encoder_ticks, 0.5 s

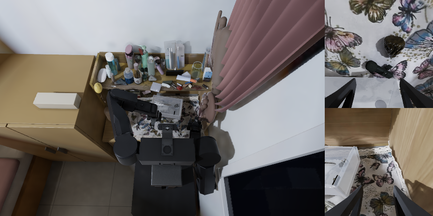R joints 23 9 11 -129 2 -20 37, 318 -213 143, 93 -9 -36, -10 -100 0, 43. L joints 79 -20 -116 107 -27 -66 -3, 355 90 57, 17 -1 -99, 10 99 0, 64. Camera -193 27 1303, 46 0 -89, 2 -100 1
2305,2149,2175,580,2071,1821,2473,43,2951,1817,729,3266,1744,1302,2008,64

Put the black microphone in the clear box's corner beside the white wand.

2305,2149,2175,580,2071,1821,2473,44,2955,1820,724,3258,1734,1308,2015,70
